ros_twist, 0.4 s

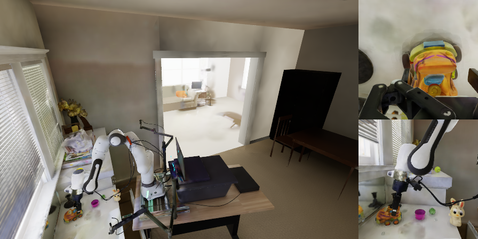R 572 127 -163, 20 15 -97, -55 83 2, 88. Camera -70 1235 1011, -16 -91 -37, -98 18 0

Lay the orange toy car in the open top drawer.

twist: {linear: {x: 0.000, y: 0.000, z: 0.000}, angular: {x: 0.01, y: 0.01, z: 0.00}}
gripper: {position: 0.088}
